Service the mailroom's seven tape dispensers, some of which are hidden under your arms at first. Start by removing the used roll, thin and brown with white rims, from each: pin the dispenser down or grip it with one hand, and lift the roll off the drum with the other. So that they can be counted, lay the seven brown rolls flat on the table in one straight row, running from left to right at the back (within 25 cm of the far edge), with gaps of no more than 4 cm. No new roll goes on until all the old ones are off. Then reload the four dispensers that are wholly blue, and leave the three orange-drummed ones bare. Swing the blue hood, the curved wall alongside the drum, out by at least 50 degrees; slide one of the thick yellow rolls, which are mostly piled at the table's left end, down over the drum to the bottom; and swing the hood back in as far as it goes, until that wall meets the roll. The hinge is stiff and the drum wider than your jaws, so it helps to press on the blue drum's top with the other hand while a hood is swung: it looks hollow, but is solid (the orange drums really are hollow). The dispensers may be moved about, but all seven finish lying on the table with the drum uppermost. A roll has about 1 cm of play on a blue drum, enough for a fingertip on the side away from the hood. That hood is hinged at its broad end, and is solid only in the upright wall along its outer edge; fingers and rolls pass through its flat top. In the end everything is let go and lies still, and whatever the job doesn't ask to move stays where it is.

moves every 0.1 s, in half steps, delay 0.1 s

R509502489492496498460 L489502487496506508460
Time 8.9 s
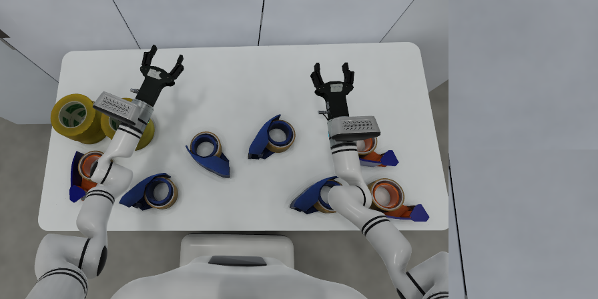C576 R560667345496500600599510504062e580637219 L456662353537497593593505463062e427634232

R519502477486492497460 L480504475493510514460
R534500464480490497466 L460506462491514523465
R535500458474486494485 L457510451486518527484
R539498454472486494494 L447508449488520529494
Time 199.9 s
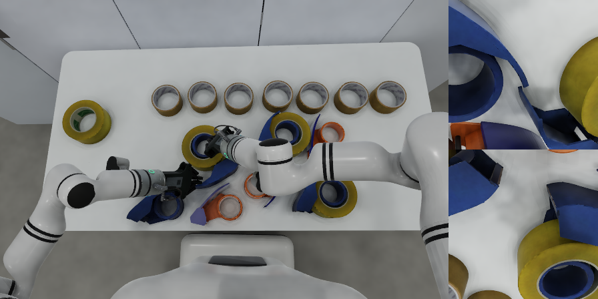C576 R480690303459584537433501425000e563599268 L475692274557581515522467592000e401623215

R479548519502502504500 L498514462523514489500
R485540519 L497526478514508493500
R489536515 L497534488506504494500
R498528506 L502534498
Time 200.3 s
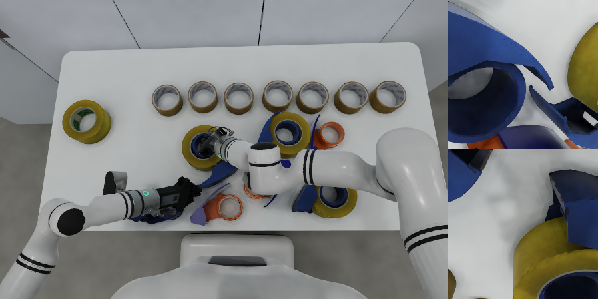C576 R476699306458582538433500426000e558606265 L474695268564574521528453583000e401623202

R506524498 L502536500
R506514498e509520489 L499520512
R504506500e508516493 L492506526
R506506498 L482498537
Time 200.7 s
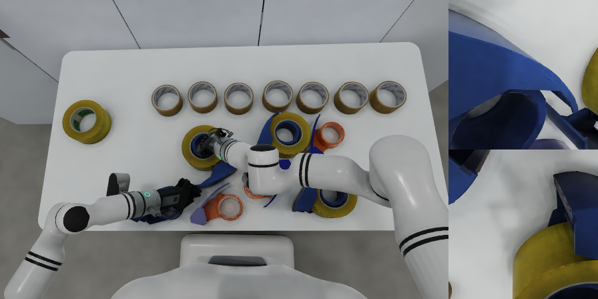C576 R475702306457582539434501425000e557609263 L473701269565574521527452584000e402625203

R506506498 L473498540
R506506498 L473498542
R506506498 L477498545
R506506498 L483498545
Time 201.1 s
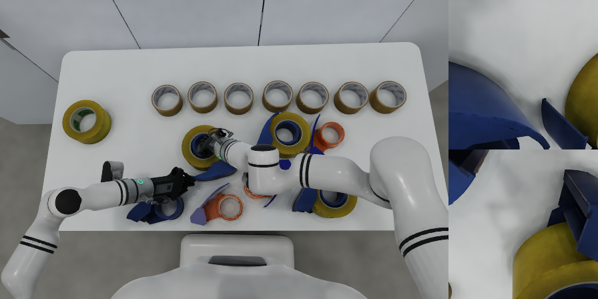C576 R475702306457582539433500425000e557610263 L468700276565573521527452583000e401624209

R506506498 L485500547
R506506498 L492498540
R506506498 L496498534
R506506498 L500498530
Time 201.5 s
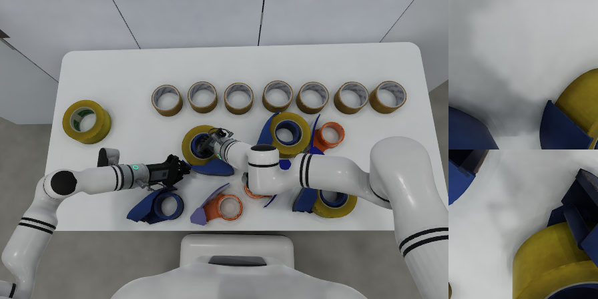C576 R475702306457582539433500425000e557610263 L465701284564574521527452583000e402624216

R506506498 L500498530
R506506498 L502498528
R506506498 L504498530
R508486496 L499486514
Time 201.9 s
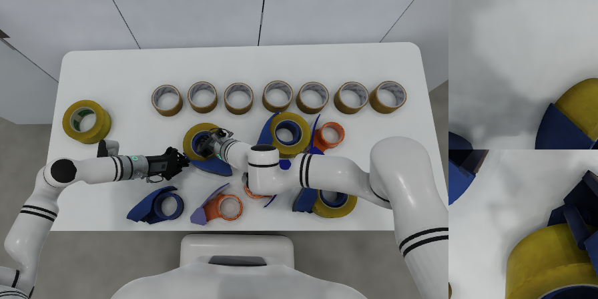C576 R475702306457582539433500425000e558609263 L464701289564574521528453584000e402624221

R510468495 L496474502
R508444494 L488450495
R508434494 L482434493
R504458498 L486456499
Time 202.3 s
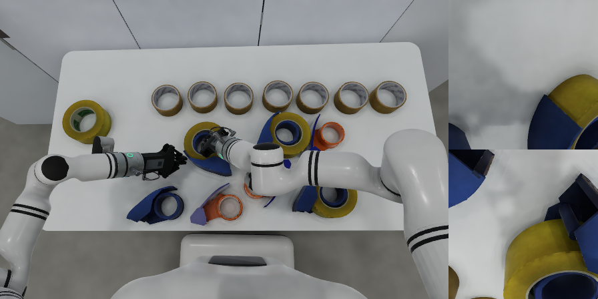C576 R478694305458582538433500426000e560606265 L463694290565573521527452584000e400622221

R500486500 L494488498
hold
hold
hold
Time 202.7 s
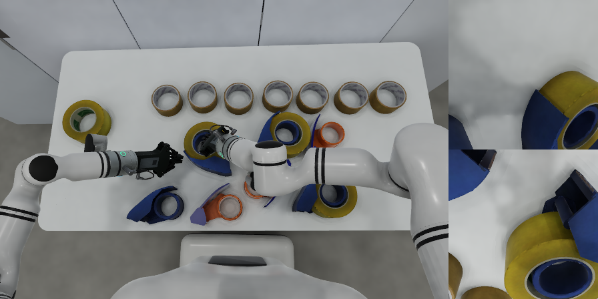C576 R478691304458582539433500426000e562604266 L462690290565573521527452583000e398619220

hold
R495496484502494502500 L494498492492496504500
R488494467502488504500 L489498483484490507500
R483494449500480504500 L483496477479490511500
R480490441502476504500 L480496473475488513500
R478490437502476504500 L478496473473486512500
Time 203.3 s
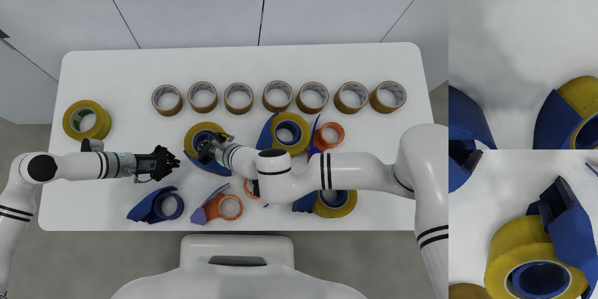C576 R475689297452581535441500419000e564604266 L459690285559579516522466591000e396617221

R476492432502474506500 L478496471473488512500
R476490434502474506500 L478494469473488514500
R478490435502476504500 L478494471471486514500
R476488434504476504500 L478494471471486512500
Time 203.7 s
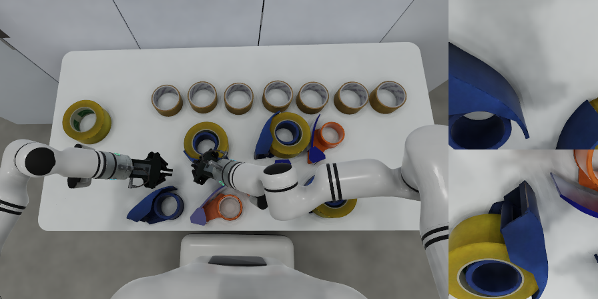C576 R470687284444578527456499410000e567604265 L454689279550586504513488598000e393612226

R476490432502474506500 L476496472473486512500
R476490428500474506500 L476496470471486514500
R480490437502476504500 L478496473473486512500
R486494461502484502500e502512494 L487496485486492507500
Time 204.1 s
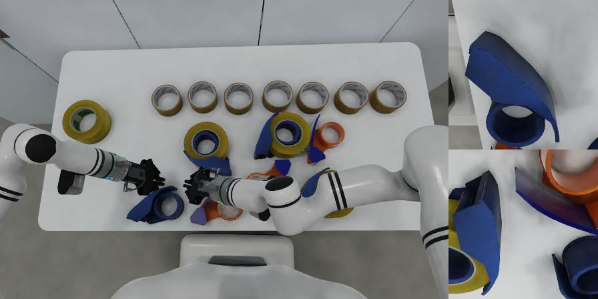C576 R465685270437576517473499404000e567605265 L449689272542590491501510599000e393608231

R486496467502488502500e502516492 L489498487486494507500
R488494467500490504500 L489498485484492507500
R486494465500488504500 L491496487486492505500
R492496473500490502500 L491498489488494505500
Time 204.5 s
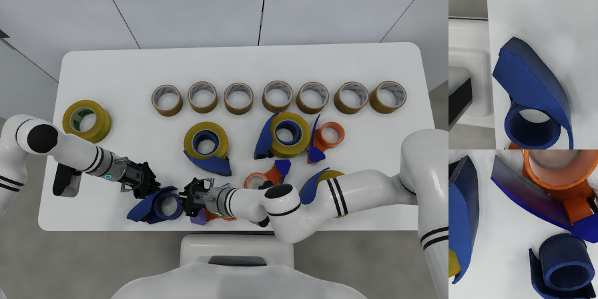C576 R463684263434574512482500402000e567606264 L447688269539591483495521598000e394607235

R493498482500492502500 L494498496494496504500
R495498484500494502500e502512494 L496498496496498502500
R497498486502494500500e502514492 L496498494494498502500
R493498484 L496500494494496504500
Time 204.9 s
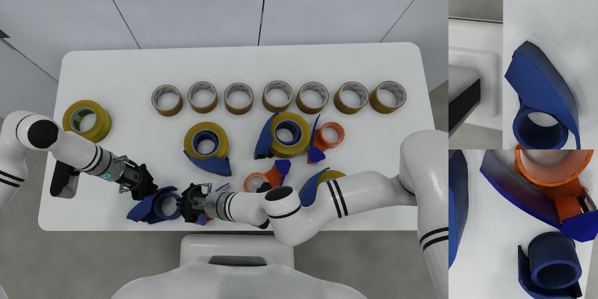C576 R462683260433574509488501401000e567607264 L446688267537590479491526596000e394606236

R493498484500496502500 L496500496494496502500
R495498486500494502500 L496500494494498502500
R495498488500494500500 L496498494494496502500
R496498494
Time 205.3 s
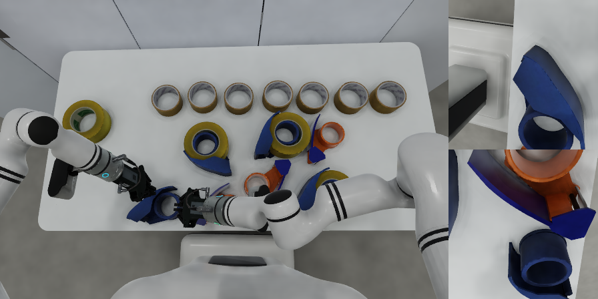C576 R460683257432573507491500400000e567608263 L445688266536590476488530595000e395606237

Re504508494
Re506510494
hold
hold
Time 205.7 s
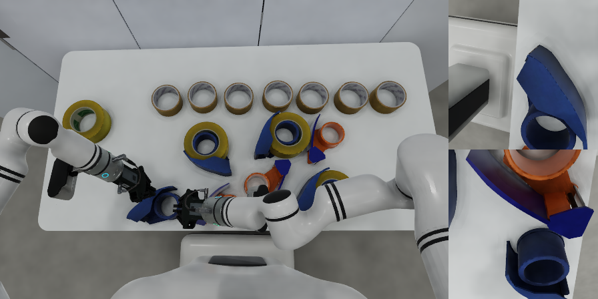C576 R460682256432573506492501400000e566609263 L445687265536590475488531594000e395606238

hold
R494516500 L502508500
R486530501 L504516498
R478546503 L510526495
R472556502 L512532493
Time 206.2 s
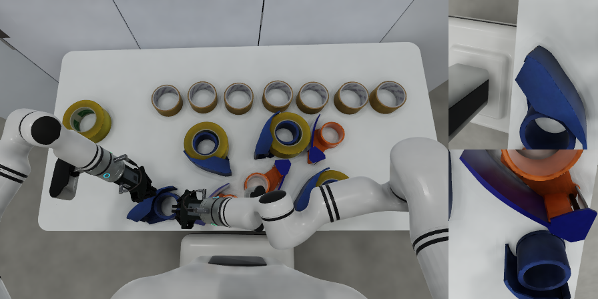C576 R458686256432573506492500400000e564611262 L445689265536590475487531594000e395607238

R468556502 L510534495
R466550504 L506532496
R470540504 L504530498
R476534503 L502528498
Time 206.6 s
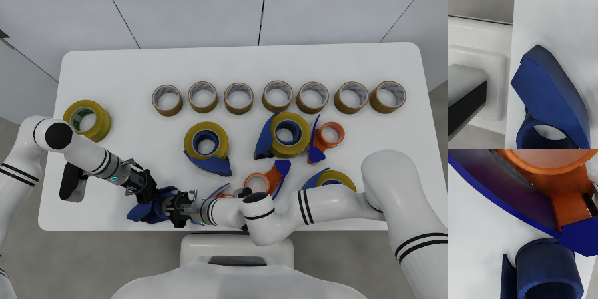C576 R451697257432573506492500400000e557616259 L446696265536590475487531594000e397610237

R492528504 L502526498
R506524504e507516486 L502526498
R510516505e511514489 L491516509
R504506502 L481506519
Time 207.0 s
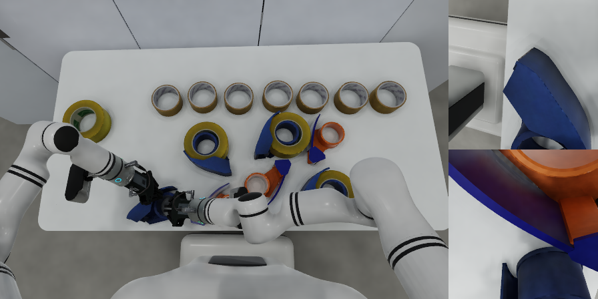C576 R450701257432573506492501400000e555618257 L446700265536590475487531594000e399612237

R504506502 L469500522
R504506502 L461500522
R506506502 L451500513
R506506502 L451498507
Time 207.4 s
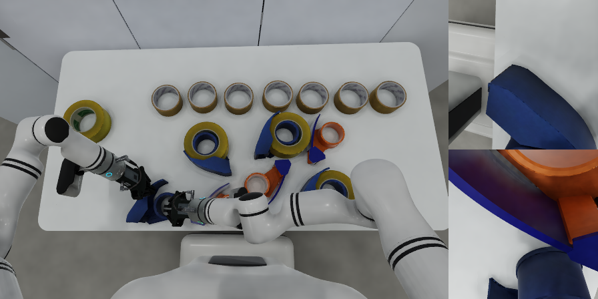C576 R449701257432573506492500400000e555619256 L439701268536590475488531594000e399611239

R506506502 L450498501
R506506502 L450500495
R506506502e506510492 L454502491
R506506502e509510491 L461500488
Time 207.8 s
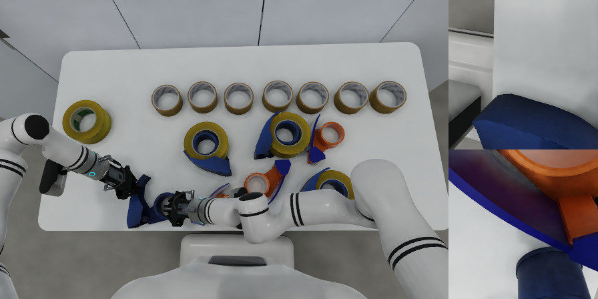C576 R449701257432573506492501400000e555619256 L430701268536590475488531594000e397609239

R510486501 L482488493
R514468501 L502476498
R510442501 L506452504
R504426496 L494436506
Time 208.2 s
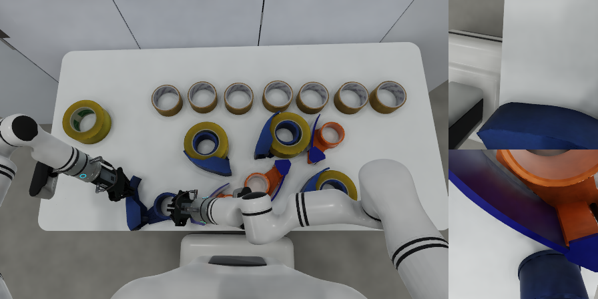C576 R453698257434574506491500400000e558619256 L427697267537590475487532594000e395607237

R500450496 L490458505
R496480496 L494486504
R496494498
R494494498
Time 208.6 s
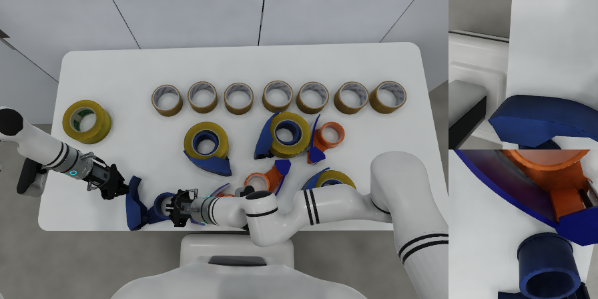C576 R453691257433574506491500400000e560616258 L426690267536590475487531594000e393603237

R494492498
R494492498
R496494500
R498496502
R498496500
hold
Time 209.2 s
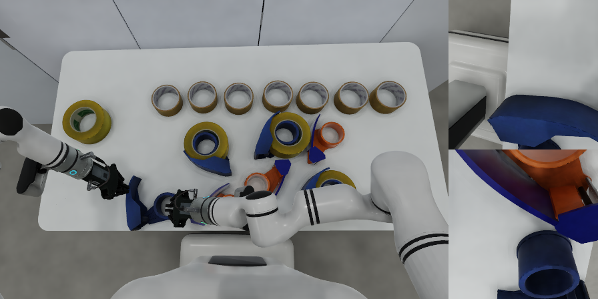C576 R453691257433574506492500400000e560616258 L426690267536590475487531594000e393603237

hold
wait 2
L487502511504506508540
L472504524507512514540
L460504538513518519538
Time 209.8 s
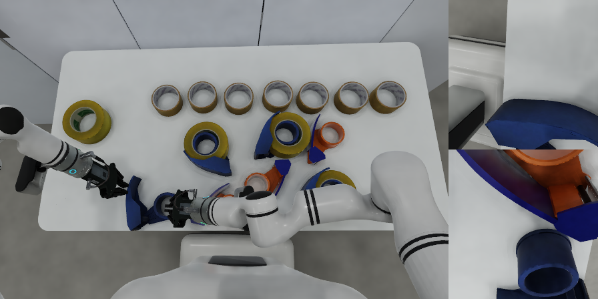C576 R453691257432573506492500400000e560616258 L424691269533591475489529595018e393603238

L451506543515520523518
L449504547515522525506
L449504549515524525500
L449504549515524525500
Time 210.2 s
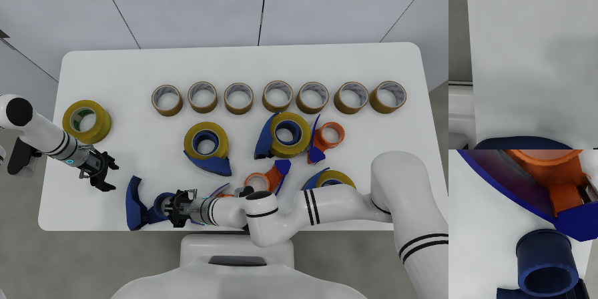C576 R453691257432573506492500400000e560616258 L414692278514597481499519598046e394600242

L449504547515524525500
L449504547515522525500
L449506549515522525500
L449506549515524525500
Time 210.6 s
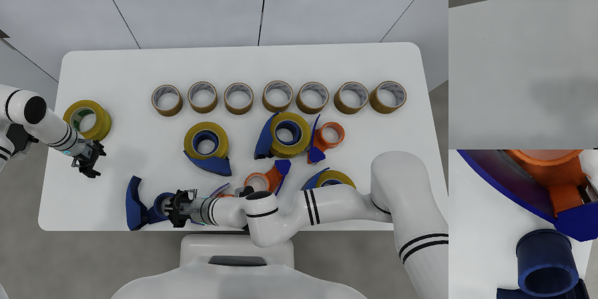C576 R453691257432573506492500400000e560616258 L402692288493599491513510599046e395598244

L451504547515524525500
L453506545515524525500
L453506545515524525500
L453508545513524525500
